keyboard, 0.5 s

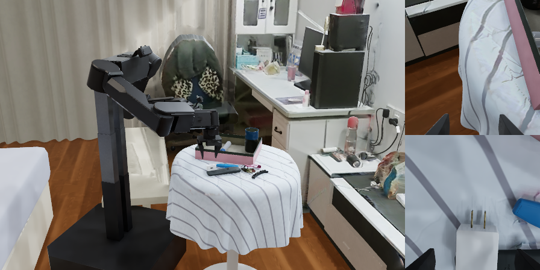R 30 721 1697, 0 100 1, 98 0 19, 58. L 15 696 2129, 82 50 -28, -33 1 -95, 35. Camera 788, 0 34 94, 100 0 0

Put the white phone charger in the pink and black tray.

R> a1 f1 L> x1
